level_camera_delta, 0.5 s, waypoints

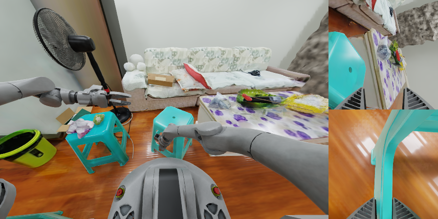R -32 844 463, -18 96 22, 53 -9 84, 21. L -222 305 487, 93 24 29, 30 -94 -17, 52. Base. Camera 983, 0 62 79, 100 0 0

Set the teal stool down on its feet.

R502499501500500500546 L500500500500500500502
